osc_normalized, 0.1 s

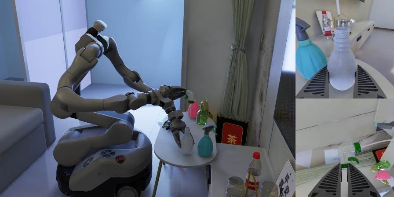R 524 -225 396, 84 54 -1, -14 19 -97, 18. L 552 -247 66, 32 -82 -48, -93 -37 1, 79. Base. Camera 356 -1733 901, -2 94 -34, 100 3 0

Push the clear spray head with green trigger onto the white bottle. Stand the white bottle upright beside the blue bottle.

[-0.007, -0.004, -0.053, -0.008, 0.004, 0.001, 1.00, 0.001, 0.005, -0.027, 0.000, 0.000, 0.000, 0.01, 0.000, 0.000, 0.000]
